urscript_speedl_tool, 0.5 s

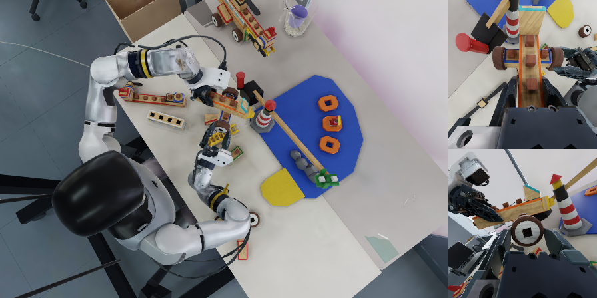R -12 753 205, 38 -4 93, 76 58 -28, 52. L -32 714 282, 41 89 -22, -22 -13 -97, 31. Camera 900, 0 98 19, 100 0 0

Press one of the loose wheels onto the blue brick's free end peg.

speedl(in_tool([0.001, 0.000, 0.001, 0.01, -0.03, 0.00]), a=5) # right
rq_move(200) # right
speedl(in_tool([-0.001, -0.001, -0.002, 0.01, 0.01, -0.01]), a=5) # left
rq_move(255) # left
